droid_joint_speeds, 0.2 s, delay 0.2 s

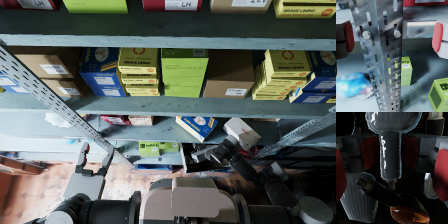R joints 143 -93 -135 -77 26 102 25, 357 -113 44, 28 6 -96, 36 -93 4, 20. L joints 158 23 -33 -127 115 89 -124, 289 408 365, 95 -6 -30, -8 -100 -5, 106. Camera 44 54 1397, 39 3 -92, 3 -100 -1

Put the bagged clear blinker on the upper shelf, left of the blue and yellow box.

[0.04, -0.03, 0.14, -0.17, -0.02, 0.25, 0.17, 0.82, 0.00, 0.00, 0.00, 0.00, 0.00, 0.00, 0.00, 0.00]
